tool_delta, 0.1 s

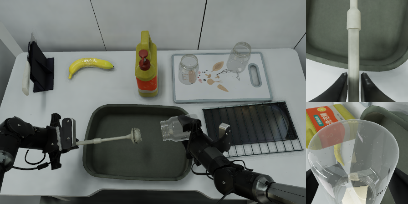R 56 724 278, -44 49 75, 12 86 -50, 77. L -275 734 243, 35 92 18, 12 15 -98, 15. Camera 869, -4 89 46, 100 5 0

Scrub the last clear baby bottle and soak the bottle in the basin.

R480503506498497507478 L507498504501500500485
